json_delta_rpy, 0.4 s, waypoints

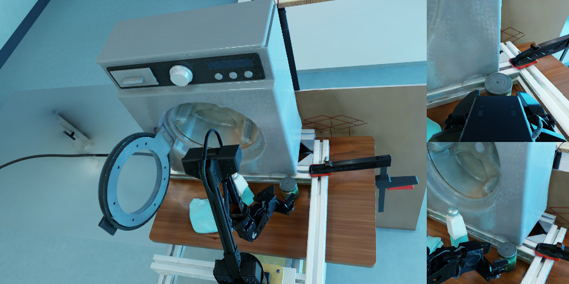R 234 -40 65, 86 -28 -42, -31 -95 0, 48. Camera -197 -253 927, 52 39 -76, 23 -92 -31

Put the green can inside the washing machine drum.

{"arm": {"position": {"x": 33.8, "y": -14.1, "z": -17.6}, "rotation": {"roll": -0.3, "pitch": 0.4, "yaw": -1.0}, "grip": 0.99}}
